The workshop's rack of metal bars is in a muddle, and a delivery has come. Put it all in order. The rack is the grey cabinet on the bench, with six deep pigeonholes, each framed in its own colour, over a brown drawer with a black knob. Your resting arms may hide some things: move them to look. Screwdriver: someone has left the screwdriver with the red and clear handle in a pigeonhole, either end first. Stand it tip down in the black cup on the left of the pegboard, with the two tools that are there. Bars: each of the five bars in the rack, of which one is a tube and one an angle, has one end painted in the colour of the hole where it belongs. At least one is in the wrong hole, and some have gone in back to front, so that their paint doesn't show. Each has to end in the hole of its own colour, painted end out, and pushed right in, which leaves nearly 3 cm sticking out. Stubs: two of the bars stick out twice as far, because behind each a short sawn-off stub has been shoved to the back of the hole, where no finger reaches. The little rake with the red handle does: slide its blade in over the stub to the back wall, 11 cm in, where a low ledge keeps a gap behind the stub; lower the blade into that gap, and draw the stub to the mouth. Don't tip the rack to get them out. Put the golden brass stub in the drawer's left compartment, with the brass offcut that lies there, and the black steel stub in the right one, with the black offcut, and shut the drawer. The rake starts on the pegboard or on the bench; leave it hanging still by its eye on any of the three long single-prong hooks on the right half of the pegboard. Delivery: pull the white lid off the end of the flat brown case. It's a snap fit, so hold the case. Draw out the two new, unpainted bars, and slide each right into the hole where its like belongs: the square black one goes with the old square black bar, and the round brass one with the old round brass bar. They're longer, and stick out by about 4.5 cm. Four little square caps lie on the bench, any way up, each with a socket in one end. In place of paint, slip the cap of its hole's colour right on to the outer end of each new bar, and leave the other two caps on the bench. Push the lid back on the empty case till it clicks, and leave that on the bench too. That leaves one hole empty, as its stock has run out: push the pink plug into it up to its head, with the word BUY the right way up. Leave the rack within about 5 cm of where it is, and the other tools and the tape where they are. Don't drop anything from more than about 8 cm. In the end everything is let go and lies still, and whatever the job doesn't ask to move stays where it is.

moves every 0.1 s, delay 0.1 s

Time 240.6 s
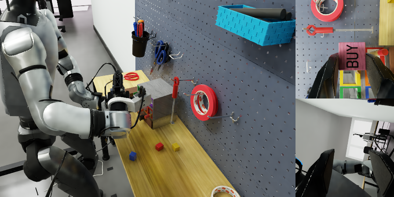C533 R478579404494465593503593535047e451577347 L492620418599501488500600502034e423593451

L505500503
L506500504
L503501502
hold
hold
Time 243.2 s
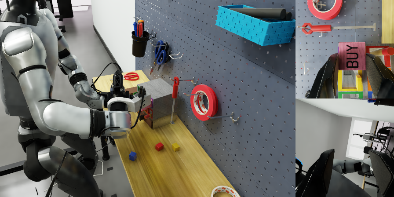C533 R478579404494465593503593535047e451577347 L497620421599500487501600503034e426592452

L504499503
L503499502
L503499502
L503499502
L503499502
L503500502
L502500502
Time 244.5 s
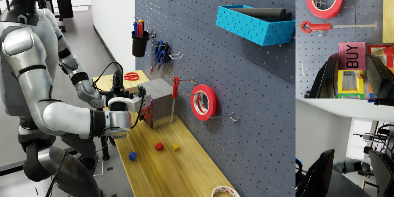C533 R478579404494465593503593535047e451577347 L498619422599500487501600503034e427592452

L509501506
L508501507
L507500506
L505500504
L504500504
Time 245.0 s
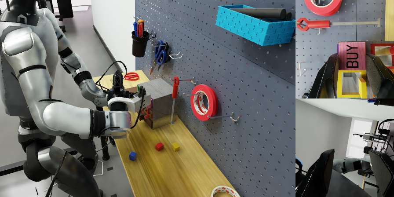C533 R478579404494465593503593535047e451577347 L502619423599500487500600503034e429591452

L503500505501499500490
L503500504
L503500505
L504500505501498500490
L504500505
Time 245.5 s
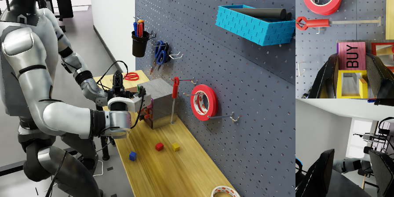C533 R478579404494465593503593535047e451577347 L502620424599500486500600503034e430591452

L504500506
L503499505
L503499505
L503499505
L503499506
L503499505
L503499505
L503499505
L503499505
L503499505
L503499505
L503499506
L503499505
L503498504
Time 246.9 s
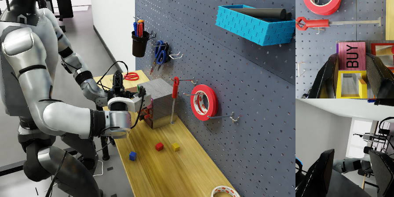C533 R478579404494465593503593535047e451577347 L502620424599500487501600503034e430591452

L503498503
L503498503
L503498503
L503498503
L503498503
L503498503
L503498503
L503498503
L503498503
L503498503500499499514
L503498503501499499509
L501499502501500499505
L500499502
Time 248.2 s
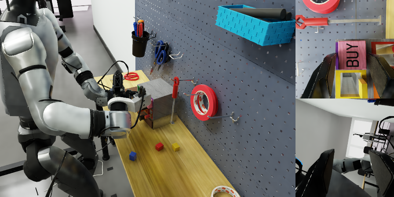C533 R478579404494465593503593535047e451577347 L503620425599500488500600503043e429591453

L500498502
L500498501
L486498503
L471499504
L470500508494496502500
L478500508486492504500
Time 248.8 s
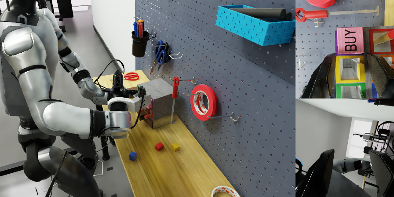C533 R478579404494465593503593535047e451577347 L496620429600502491499600503042e425592455

L486500514482488506505
L488503519482487507505
L488504519482487507506
L487505518481487507500
L487505518481487507505
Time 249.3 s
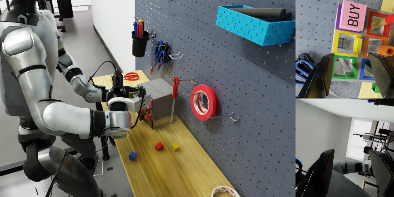C533 R478579404494465593503593535047e451577347 L491621436599511510492597476050e418593457

L487504519482487508500
L487504518482487508500
L487504518482487508500
L487505518481487507505
L487505518481487507505
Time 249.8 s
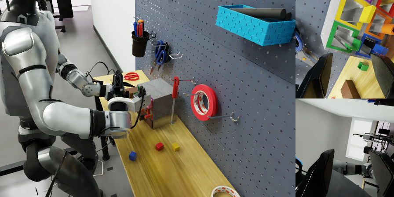C533 R478579404494465593503593535047e451577347 L486623445593527525489586450055e412593458

L487506518481486507506
L488506519482486508500
L488507519482486508500
L489508518481487507500
L489510518481487507500
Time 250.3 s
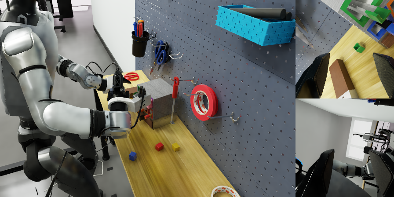C533 R478579404494465593503593535047e451577347 L482625454582544536494569427060e408593457

L491511518481487507500
L491513519482486508505
L491514519482486508505
L491514519482487508505
L493514519481487508500
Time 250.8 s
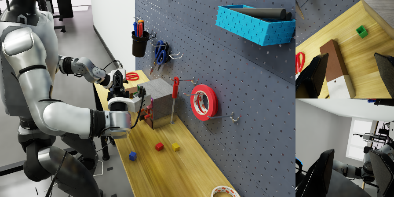C533 R478579404494465593503593535047e451577347 L480629464569562538506547412066e408594456

L493515519481486508500
L492515519481486508500
L491515519482486508500
L491515519482487508500
L492515517483487507505
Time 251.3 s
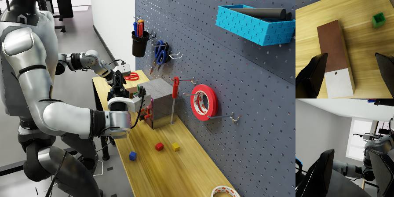C533 R478579404494465593503593535047e451577347 L478634473553578532522523405067e412593457

L492513515485489507505
L493511513488491506500
L494507507492495504500
L495506506494496503500
L496505506495496502500
